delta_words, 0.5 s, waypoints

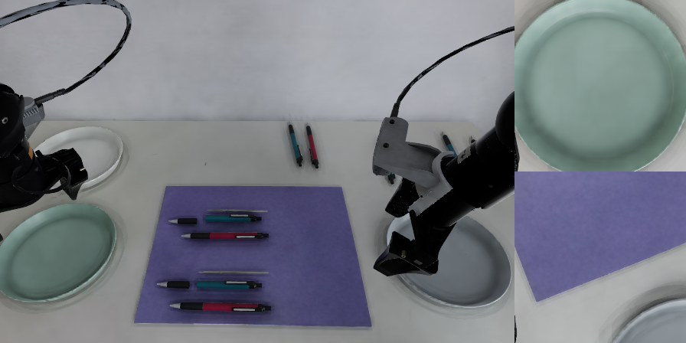R 168 387 274, -32 94 12, 38 1 92, 93. L -297 382 313, -25 94 23, 71 1 71, 93. Camera 512, 0 70 71, 100 1 0

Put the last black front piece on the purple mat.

done
